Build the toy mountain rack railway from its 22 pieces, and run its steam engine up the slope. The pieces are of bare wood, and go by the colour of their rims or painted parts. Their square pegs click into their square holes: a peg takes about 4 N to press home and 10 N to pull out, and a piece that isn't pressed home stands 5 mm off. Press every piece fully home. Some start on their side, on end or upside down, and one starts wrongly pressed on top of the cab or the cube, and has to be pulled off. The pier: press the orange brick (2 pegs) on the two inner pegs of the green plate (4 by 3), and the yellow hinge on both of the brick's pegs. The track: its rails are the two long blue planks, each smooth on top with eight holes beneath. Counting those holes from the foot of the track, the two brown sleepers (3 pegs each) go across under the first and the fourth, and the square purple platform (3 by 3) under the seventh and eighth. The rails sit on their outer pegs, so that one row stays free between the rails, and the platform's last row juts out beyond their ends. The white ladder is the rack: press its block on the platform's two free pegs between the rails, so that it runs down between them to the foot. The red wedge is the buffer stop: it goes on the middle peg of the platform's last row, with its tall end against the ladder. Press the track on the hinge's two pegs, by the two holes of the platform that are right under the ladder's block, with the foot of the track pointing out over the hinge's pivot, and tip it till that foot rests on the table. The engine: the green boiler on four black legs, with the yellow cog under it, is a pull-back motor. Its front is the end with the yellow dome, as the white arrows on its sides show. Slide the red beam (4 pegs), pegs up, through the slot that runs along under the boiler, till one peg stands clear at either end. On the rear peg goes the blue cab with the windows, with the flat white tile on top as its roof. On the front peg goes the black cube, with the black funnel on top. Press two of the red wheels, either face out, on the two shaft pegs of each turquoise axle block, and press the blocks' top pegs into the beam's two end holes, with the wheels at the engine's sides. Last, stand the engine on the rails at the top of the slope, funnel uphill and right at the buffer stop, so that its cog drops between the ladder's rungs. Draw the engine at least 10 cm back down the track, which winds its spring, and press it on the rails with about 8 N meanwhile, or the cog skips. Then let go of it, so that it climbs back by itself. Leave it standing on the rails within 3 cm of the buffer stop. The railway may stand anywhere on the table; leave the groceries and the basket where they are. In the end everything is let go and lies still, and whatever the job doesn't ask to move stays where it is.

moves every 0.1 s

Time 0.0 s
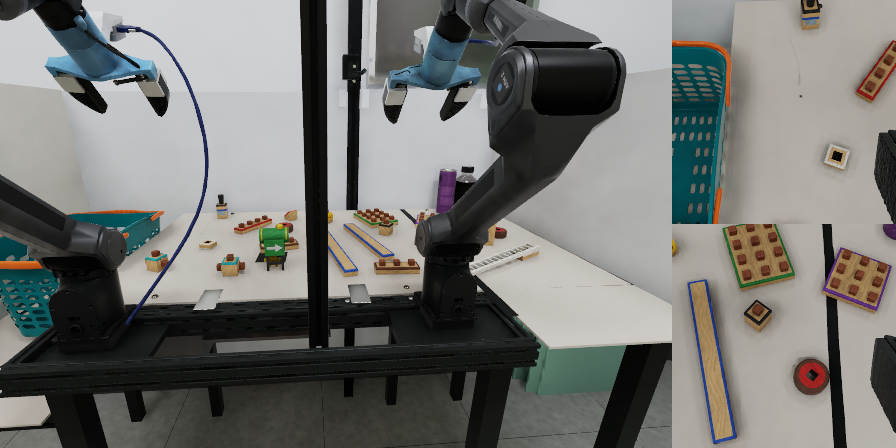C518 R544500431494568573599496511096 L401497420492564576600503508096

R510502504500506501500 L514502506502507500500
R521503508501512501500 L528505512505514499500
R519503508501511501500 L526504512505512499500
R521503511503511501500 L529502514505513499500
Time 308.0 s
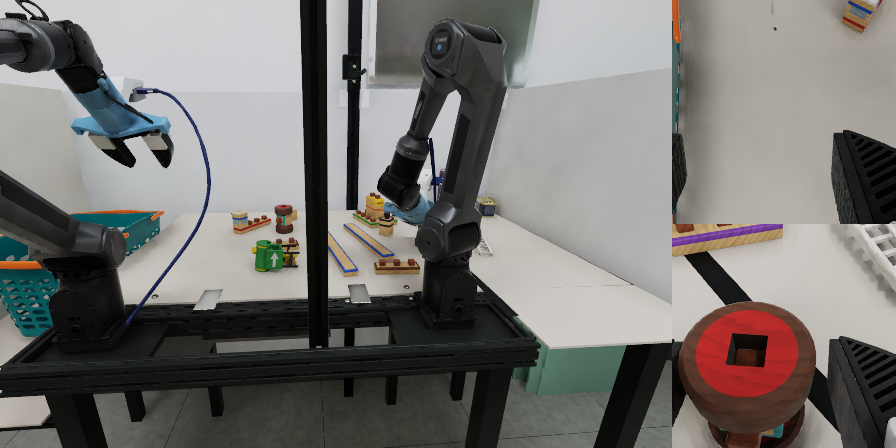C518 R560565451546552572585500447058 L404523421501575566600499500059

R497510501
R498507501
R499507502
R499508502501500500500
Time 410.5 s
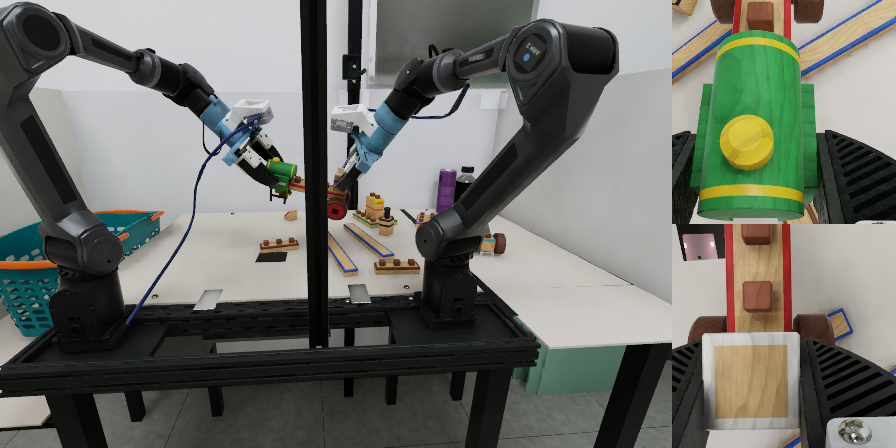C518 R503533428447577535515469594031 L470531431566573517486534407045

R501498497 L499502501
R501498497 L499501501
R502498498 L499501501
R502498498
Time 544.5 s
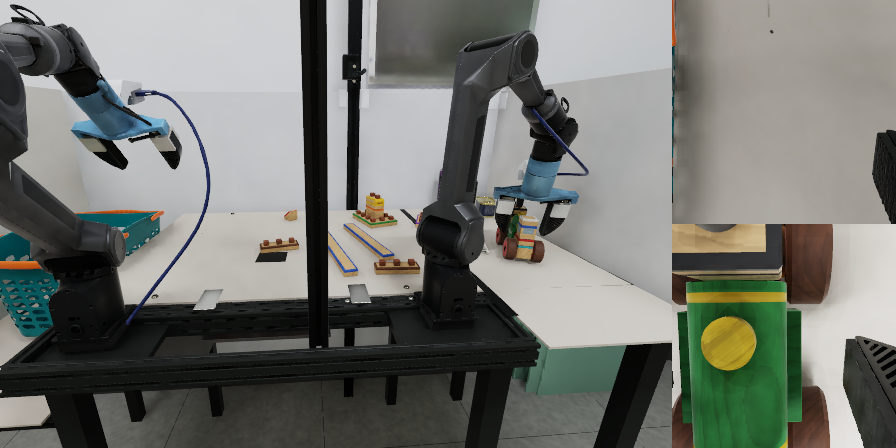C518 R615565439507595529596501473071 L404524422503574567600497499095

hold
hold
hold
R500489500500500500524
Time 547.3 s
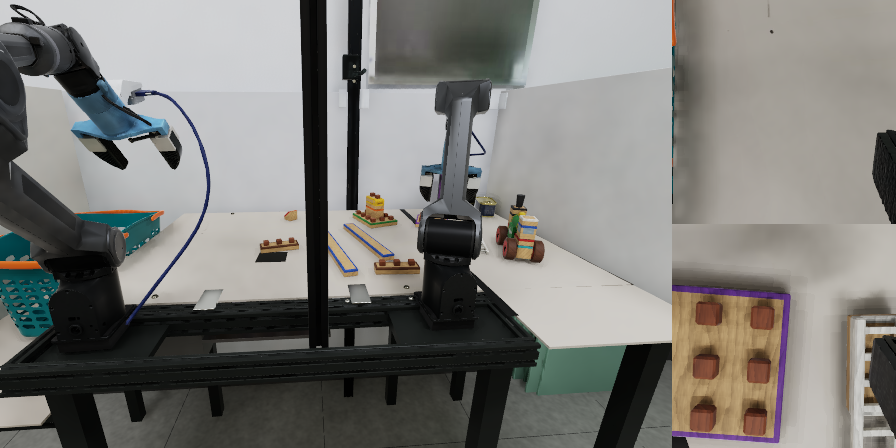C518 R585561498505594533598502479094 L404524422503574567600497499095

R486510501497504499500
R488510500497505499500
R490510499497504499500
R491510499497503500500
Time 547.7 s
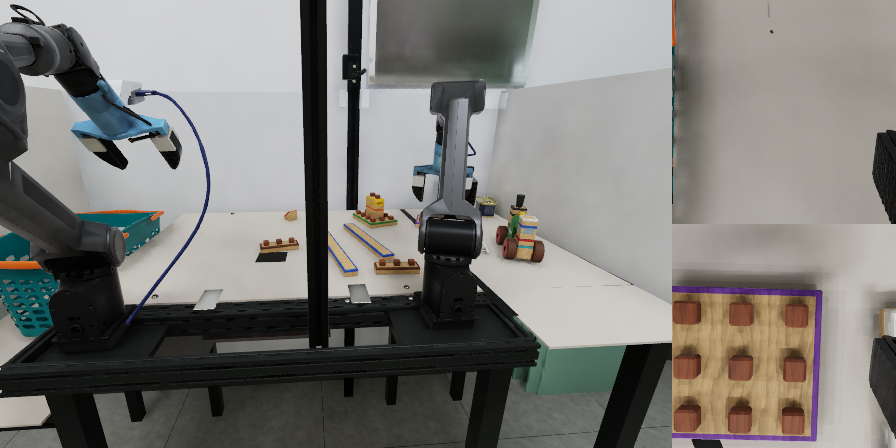C518 R580561500507594532596502474094 L404524422503574567600497499095

R493510497497502500500
R495511497497502500500
R495510497497502499500
R495511497497502499500
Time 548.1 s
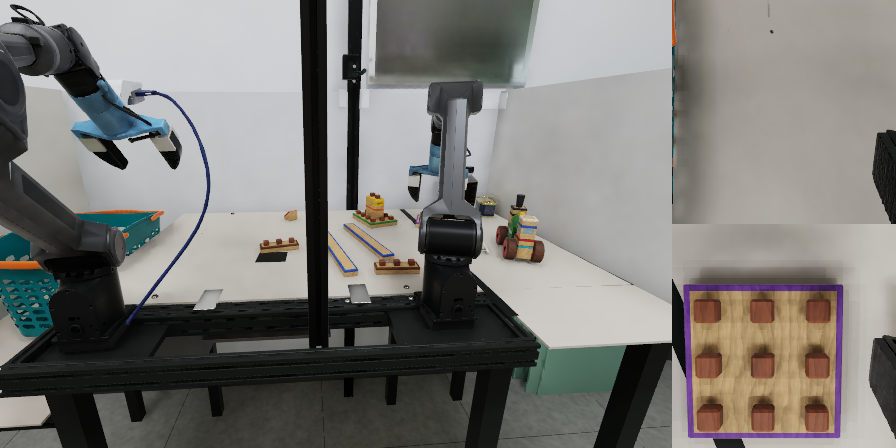C518 R578562500507595531596503471094 L404524422503574567600497499095

R496511496497501499500
R499511496497500499500
R502510495497500499500
R503509495497500499500
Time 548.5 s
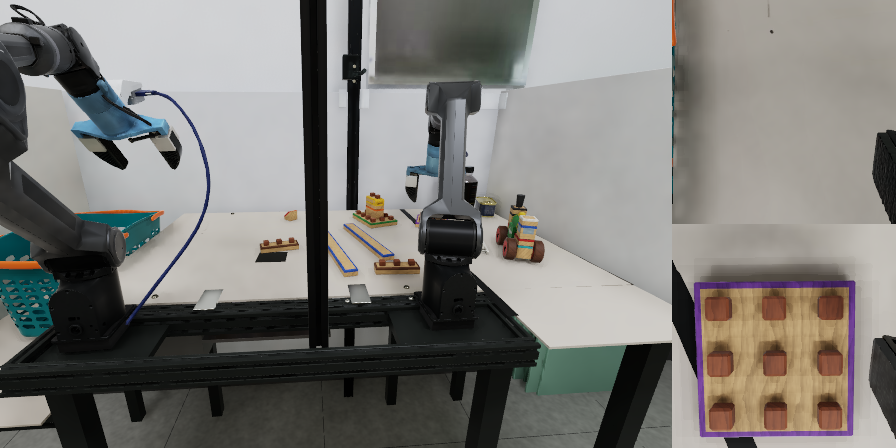C518 R576562500507595531595503470094 L404524422503574567600497499095

R503509495497500499500
R503509495497500498500
R503508496
R502505498
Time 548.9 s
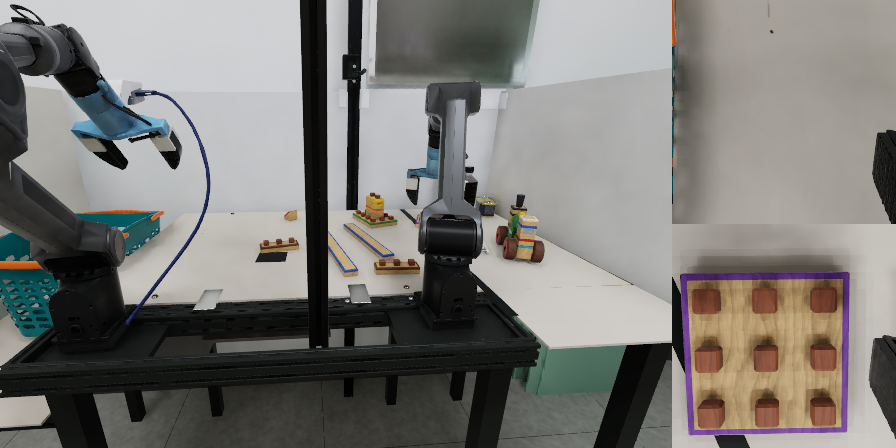C518 R577564499508595529595501470094 L404524422503574567600497499095

R500502500
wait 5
R501507500
R502513500
R503517500
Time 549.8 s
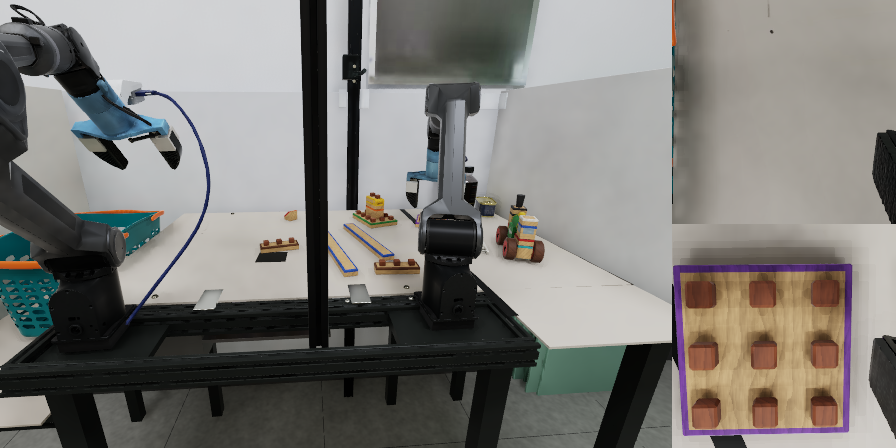C518 R577567498508596527595501470094 L404524422503574567600497499095

R503513501
R502510503
R502508504
R502508504
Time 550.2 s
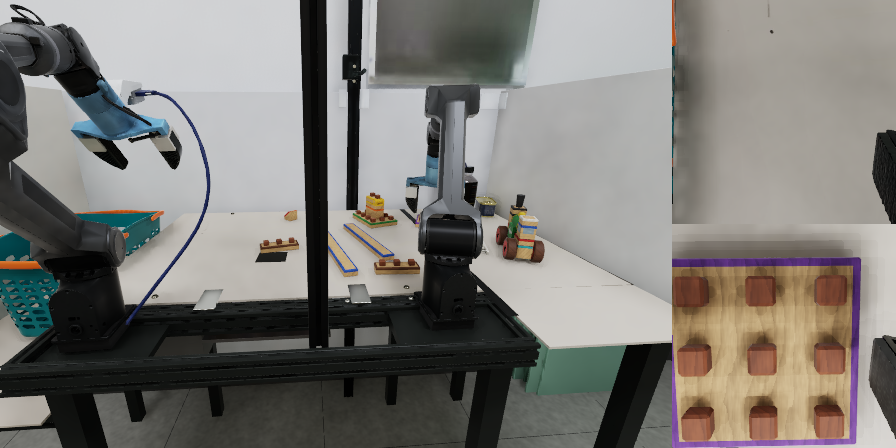C518 R577571498508596527595501470094 L404524422503574567600497499095

R502509503
R502509502
R501509503
R502506503
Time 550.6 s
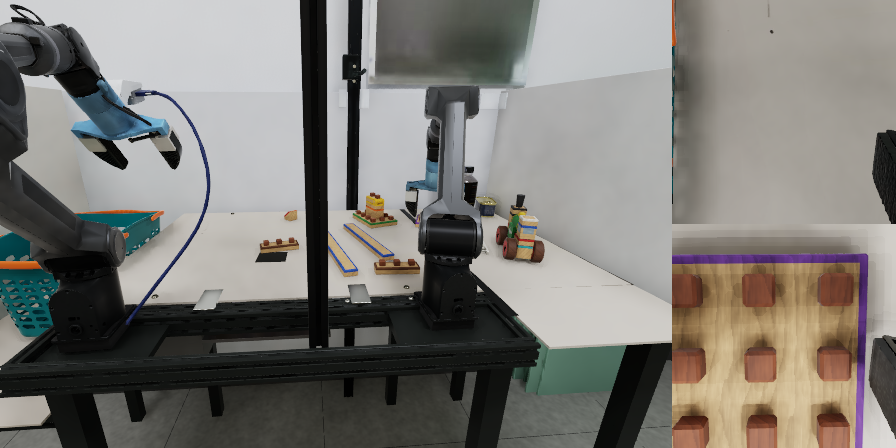C518 R577573498508596527595501470094 L404524422503574567600497499095

R502503503
R502501503
R502500503
R502500503
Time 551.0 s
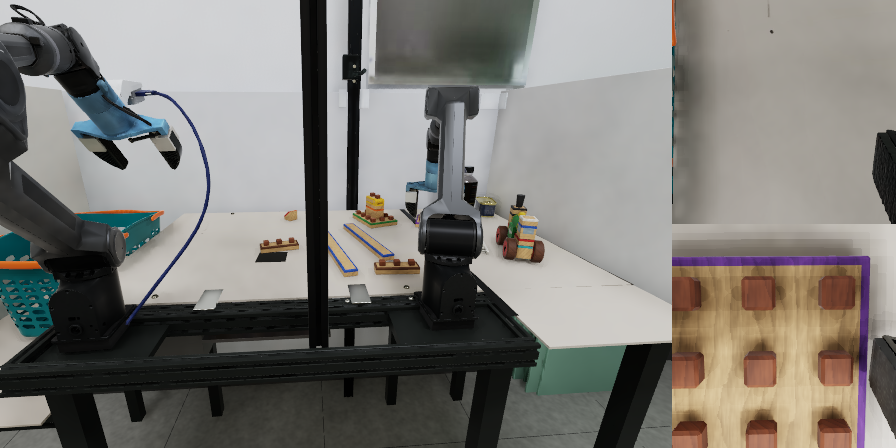C518 R577574498508596528595501470094 L404524422503574567600497499095

R501500502
hold
hold
hold
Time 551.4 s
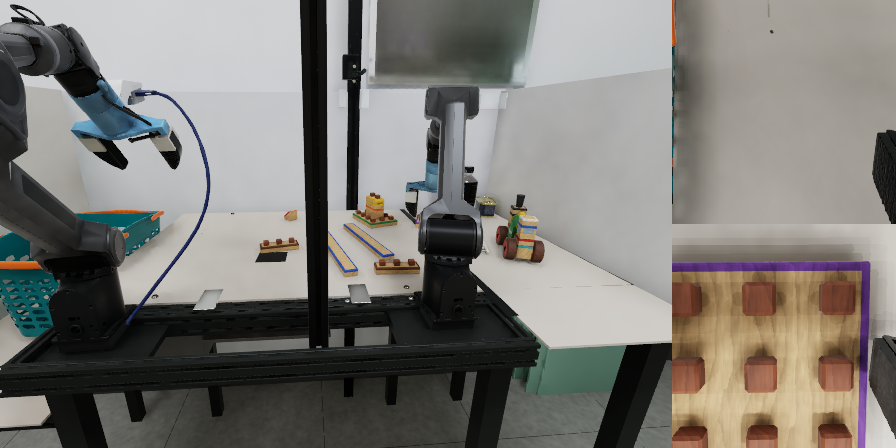C518 R577574499508596528596501470094 L404524422503574567600497499095

R500500500501500501460
R500500500501500501460
R500500500500500500460
R500499500500500500460
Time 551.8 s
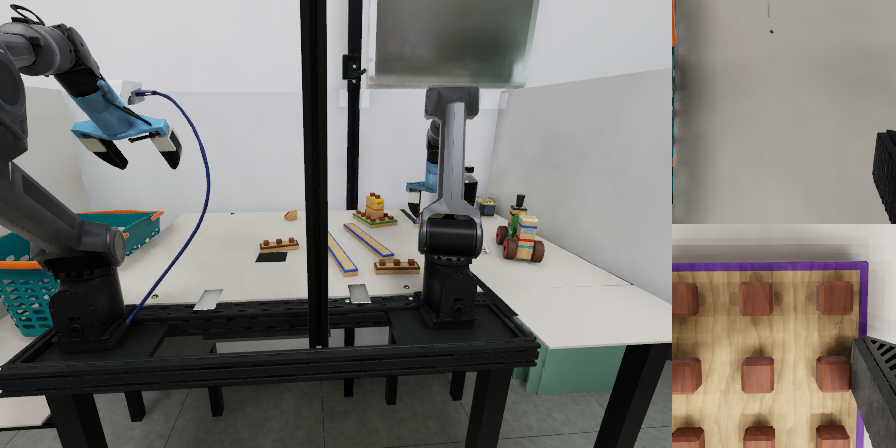C518 R577574499508595529596501470077 L404524422503574567600497499095

R500499500500500501460
R500500500500500501460
hold
hold
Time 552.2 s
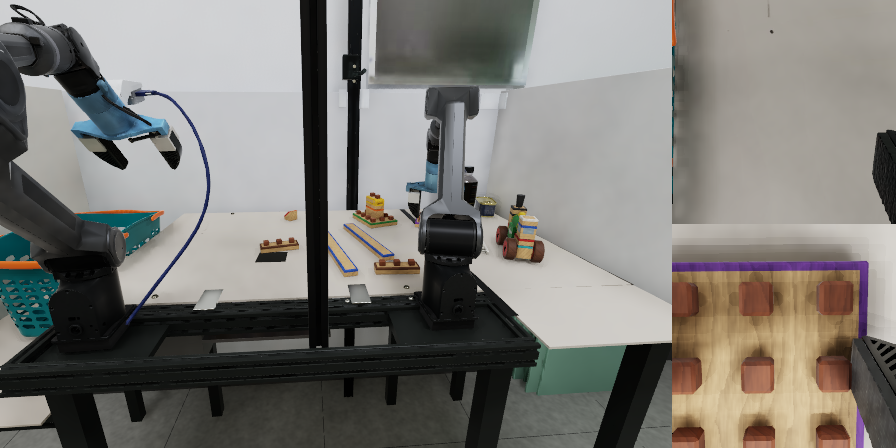C518 R577574499508596529596501471077 L404524422503574567600497499095

hold
hold
R494483496503498499490
R488466492506495499490
R478463485506492499490
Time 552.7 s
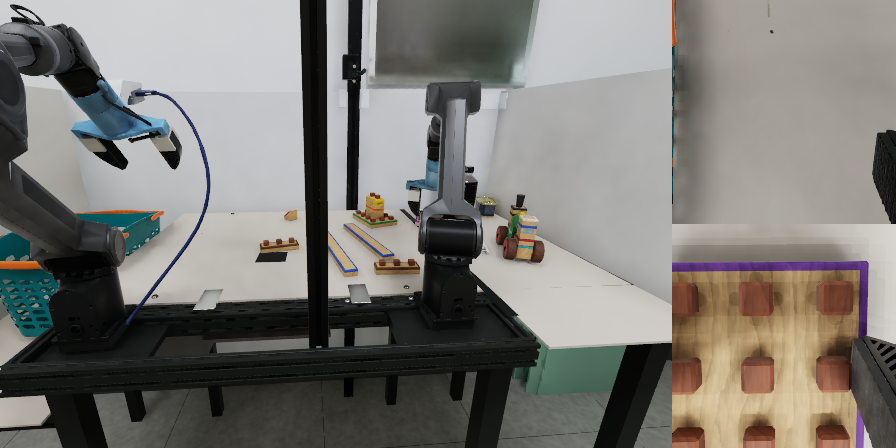C518 R575570496507595530596501473077 L404524422503574567600497499095

R471464483507490499490
R467471481506489499490
R463482478504488499490
R463489476503488499490
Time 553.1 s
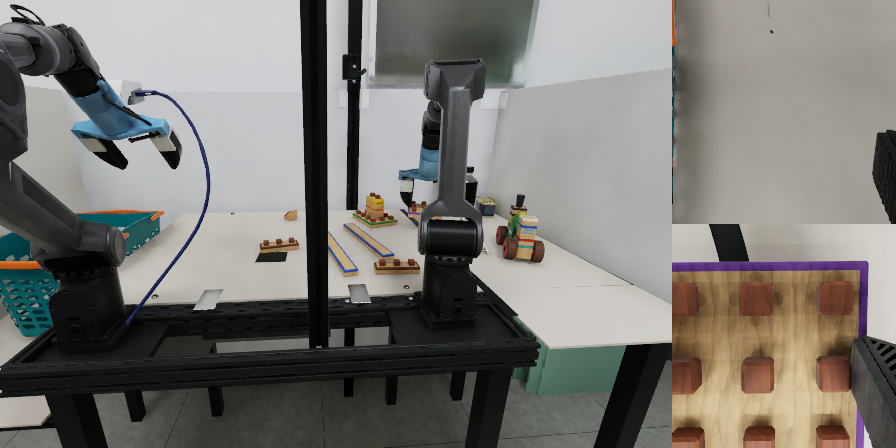C518 R566562488504594534599502484077 L404524422503574567600497499095

R463493475503488499490
R474494484503491499490
R475500485502491500490
R473506484501490500490
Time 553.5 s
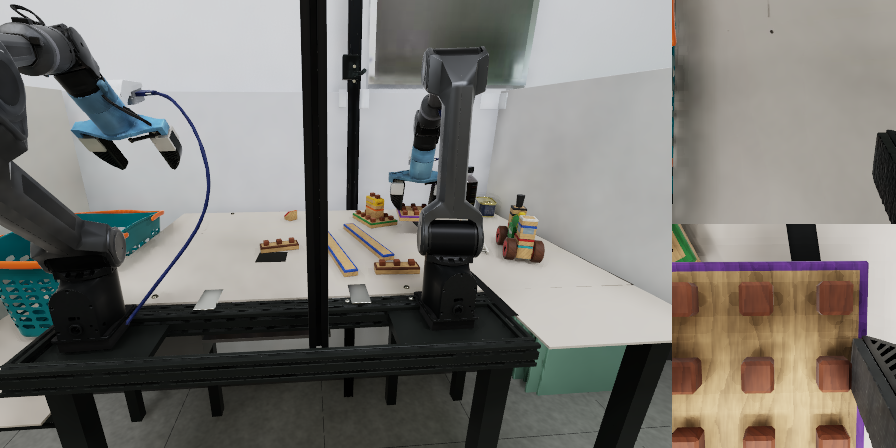C518 R557563480501594535600501495077 L404524422503574567600497499095

R472509481500489500490
R476507485500491500490
R483509492500494500490
R488510497500496499490
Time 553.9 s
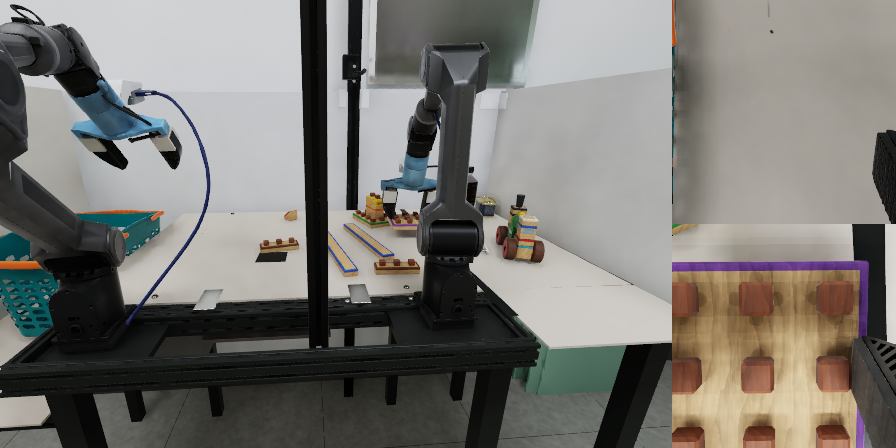C518 R551567475497595532600502503077 L404524422503574567600497499095

R491512499499497499490
R492513499499497500490
R494512498499497500490
R494510498
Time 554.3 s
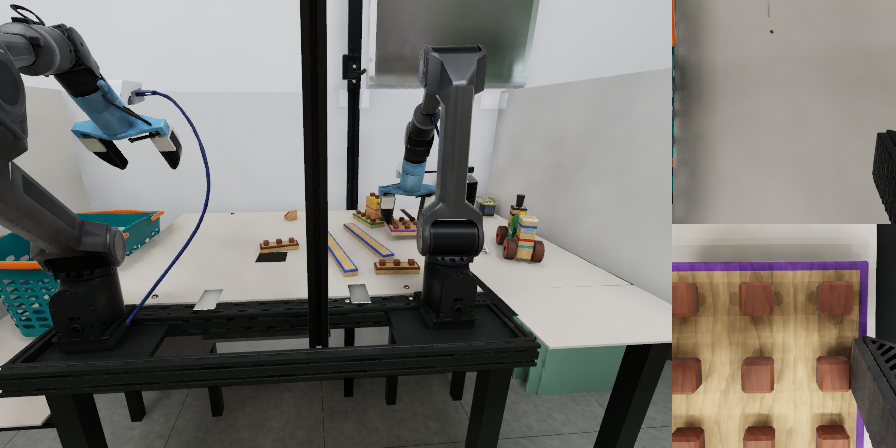C518 R550571474497595530600501506077 L404524422503574567600497499095

R494509499499498500490
R494508500
R495508501
R495507501
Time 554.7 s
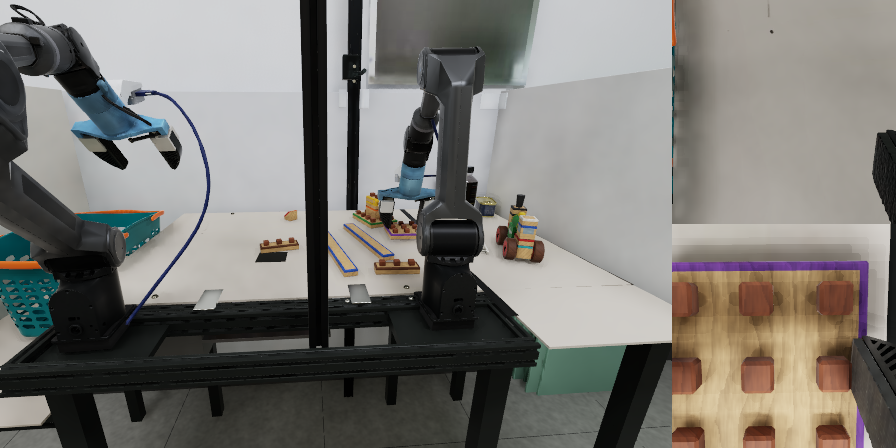C518 R549573473497596529600501506077 L404524422503574567600497499095

R496505501
R496503501
R496501501
R496501501
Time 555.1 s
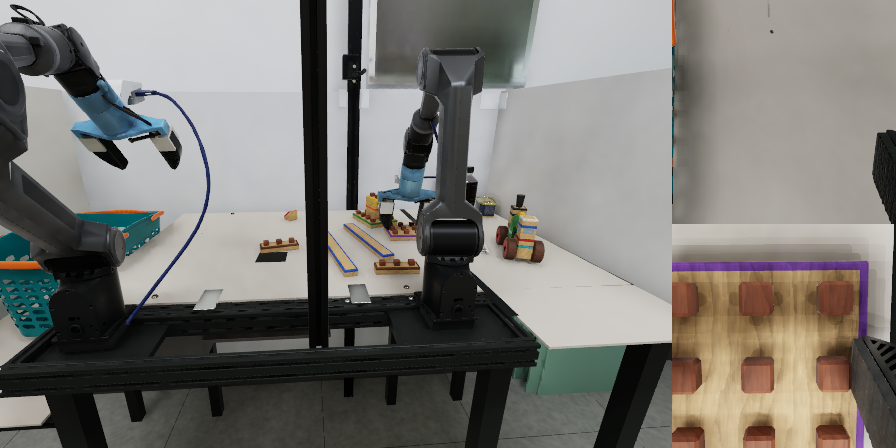C518 R549574473497596529600501507077 L404524422503574567600497499095

R496501501
R496501501
R497501500
hold
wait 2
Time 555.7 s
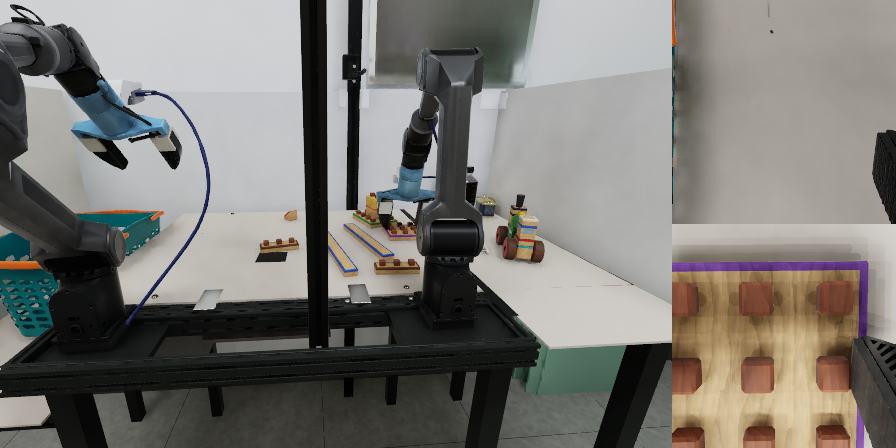C518 R548574474497595530600501508077 L404524422503574567600497499095

R500501500499500500519
R500501499499500500519
R500501500500500500516
R500500500
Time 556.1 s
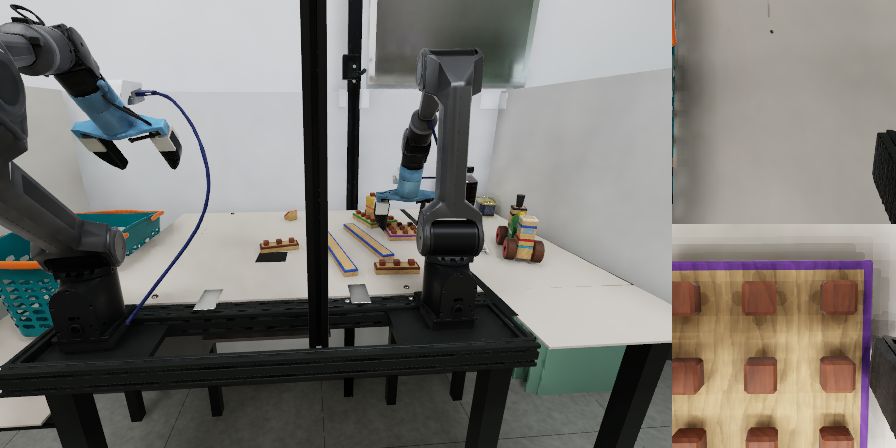C518 R548574473496595530600501508094 L404524422503574567600497499095

hold
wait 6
R501490500
R501480500
R492474492503498500500
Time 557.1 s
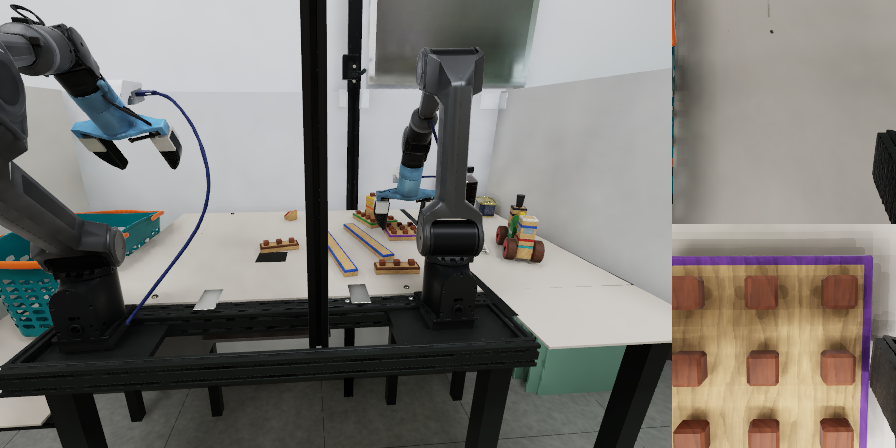C518 R548572473496596529600502508094 L404524422503574567600497499095

R483470486506496500500
R474478477506494501500
R471489470504492501500
R474495473503492500500
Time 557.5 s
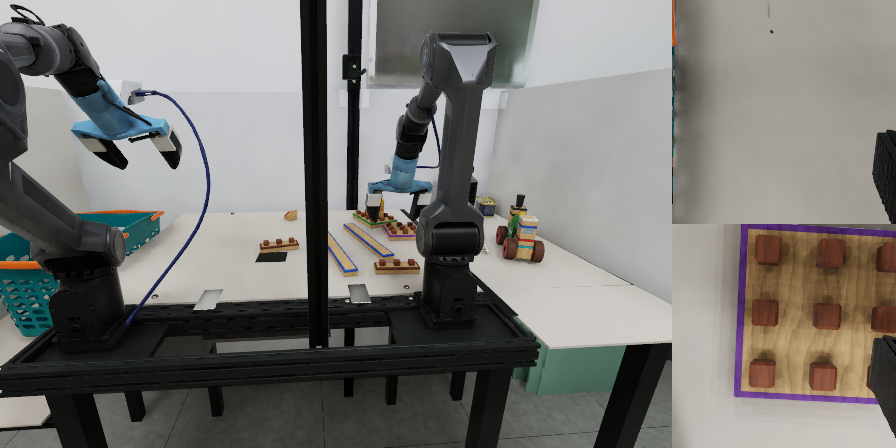C518 R541566466493594534599502514094 L404524422503574567600497499095

R474497475504492500500
R474497476504492501500
R476497477504492500500
R484497485503494500500
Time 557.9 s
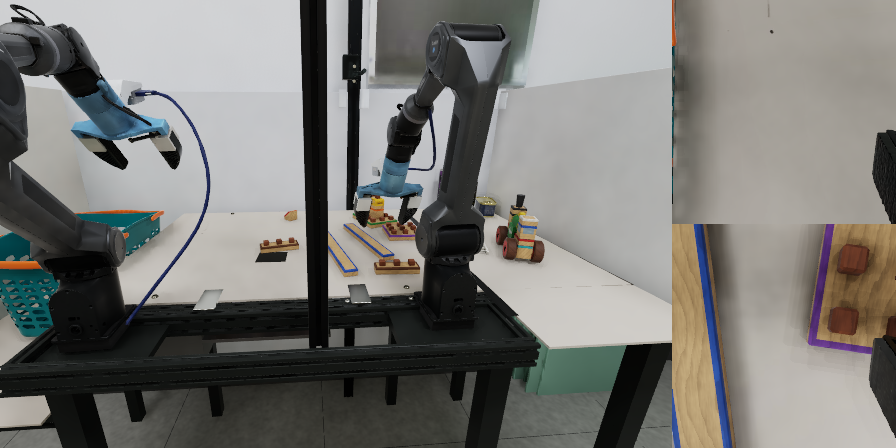C518 R531566456489593535597502524094 L404524422503574567600497499095

R488499489503495500500
R489501491503495500500
R489502491503495500500
R491501492502496500500
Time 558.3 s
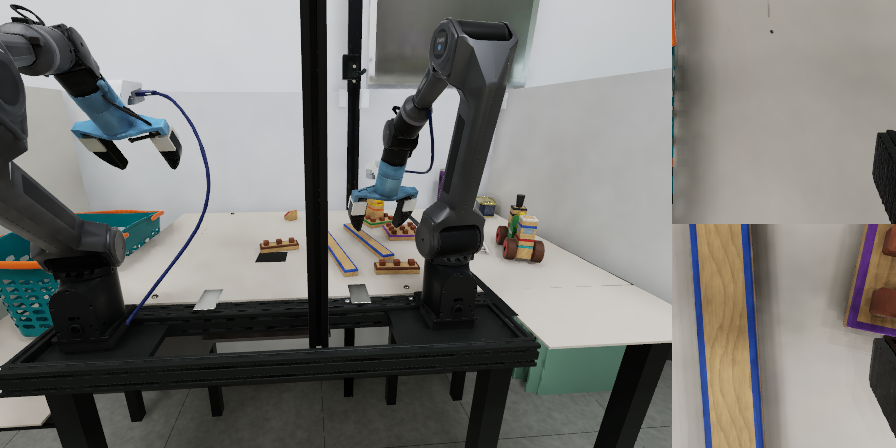C518 R528567453487593536596502529094 L404524422503574567600497499095

R493500494502497500500
R494500495502497500500
R494500495502497500500
R495500495502497500500
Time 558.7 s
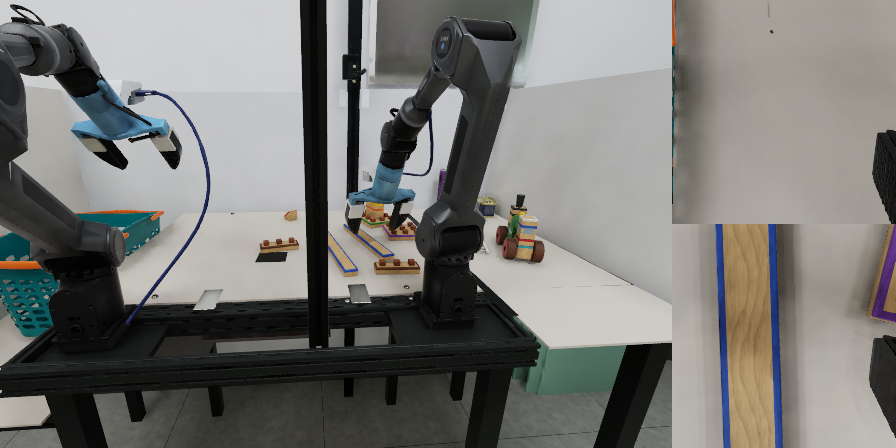C518 R525568450485592535595502533094 L404524422503574567600497499095

R495499496
R496499498
R498498500
R499498501
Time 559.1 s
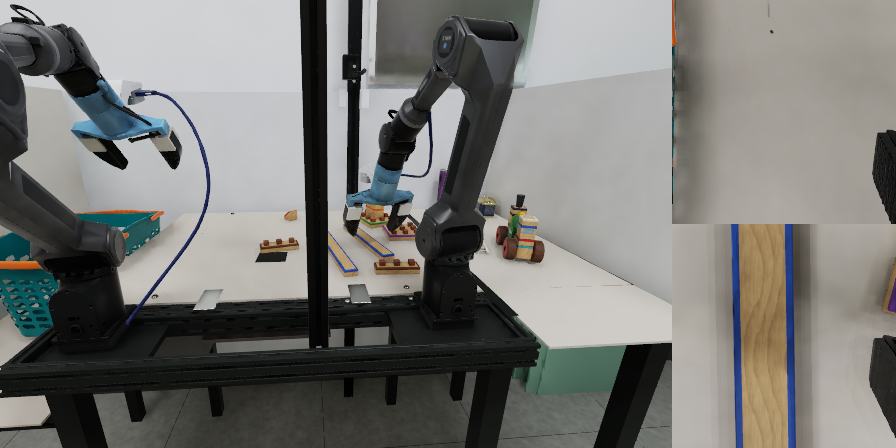C518 R524568449485592535594503533094 L404524422503574567600497499095

R500497501
R500497502
R501497502
R501498501
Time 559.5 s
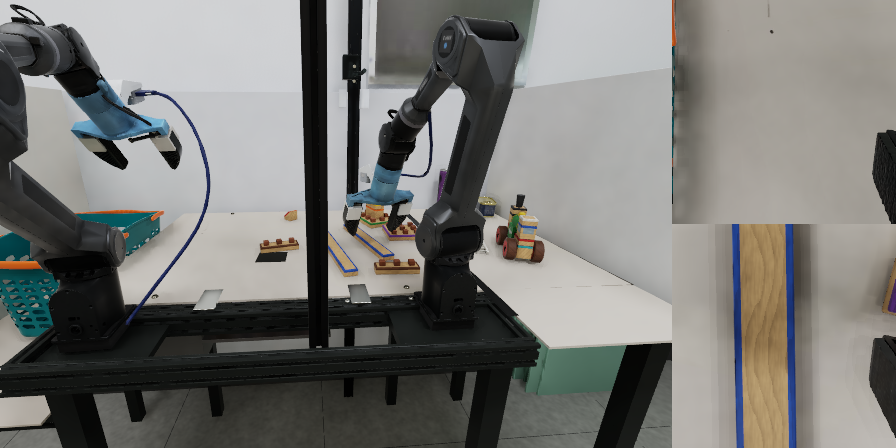C518 R524568449485592536594502534094 L404524422503574567600497499095

R500498501
hold
hold
hold
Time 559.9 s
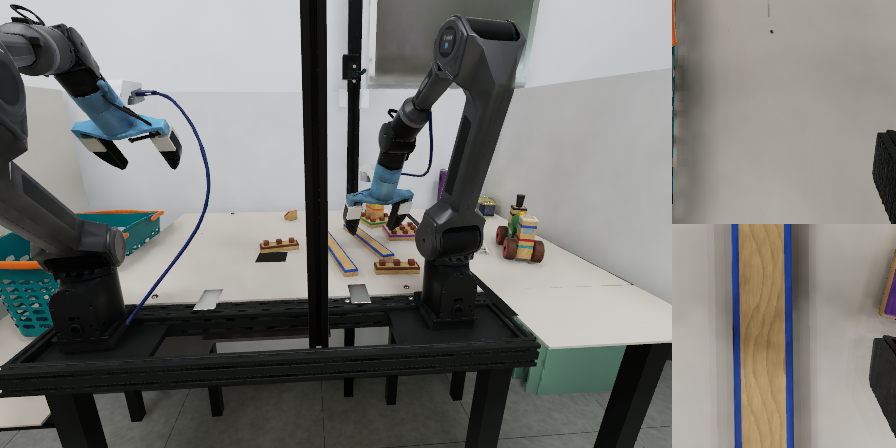C518 R524568449485592537594502534094 L404524422503574567600497499095

hold
R500508501500499500465
R500514501500499499465
R500517501500499499477
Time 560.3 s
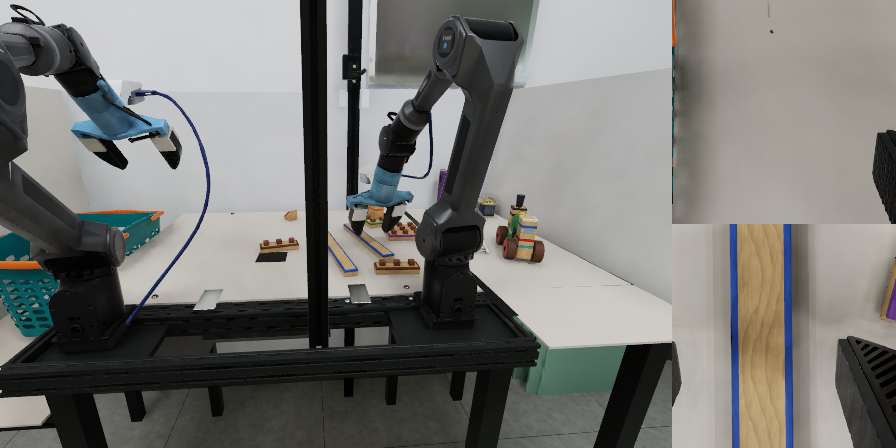C518 R524570449485591538594501534063 L404524422503574567600497499095

R500514500499500500494
R500513500
R500512500
R500513500
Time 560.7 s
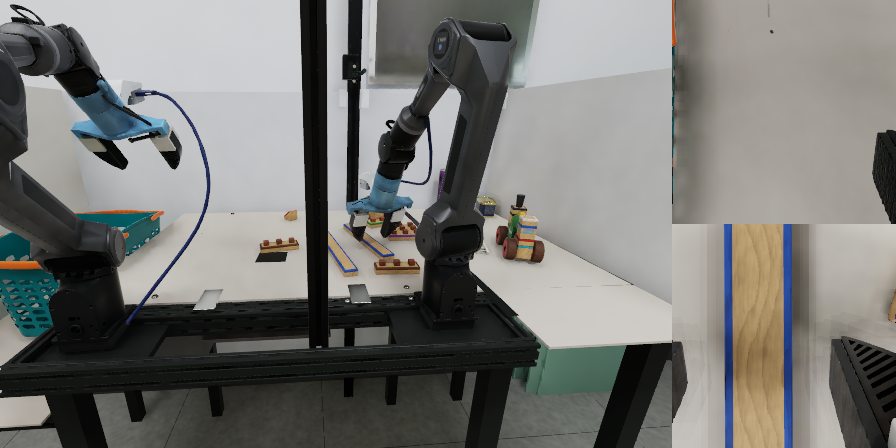C518 R524573450485591538594501535060 L404524422503574567600497499095

R500513499
R500512499
R501512499
R500510499
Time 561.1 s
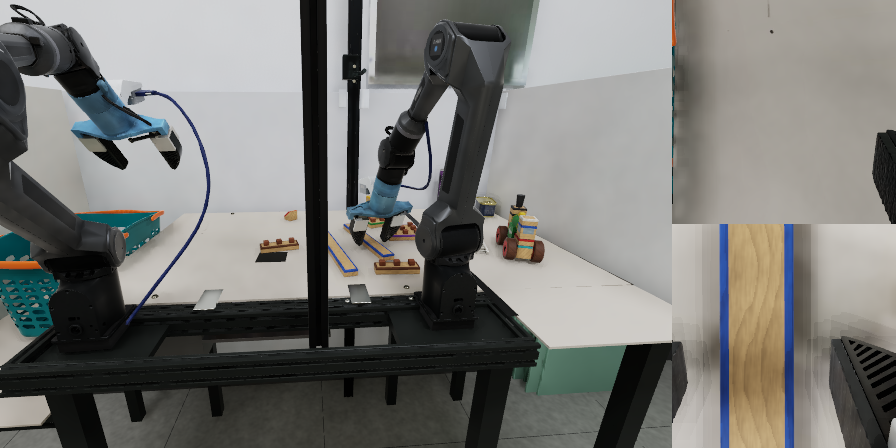C518 R524576450485591538594501535060 L404524422503574567600497499095

R500507499
R501505499
R501504499
R501504499
